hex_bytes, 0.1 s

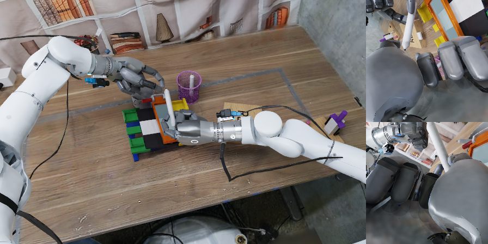R -34 702 495, -53 14 84, 85 13 51, 13, tips -31 -158 224, -28 -178 225, -10 -145 131, 11 -149 125, 27 -153 115. L -70 643 549, 78 47 -42, 6 61 79, 39, tips -31 141 236, -30 188 236, -4 146 139, 19 148 135, 33 153 123. Camera 875, 0 83 55, 100 0 0

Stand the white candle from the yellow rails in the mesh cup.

800800800800800800FFF8008008008008008008008008008008008008008008007FD802838800800800906800800800800800800800800800800800800800800800
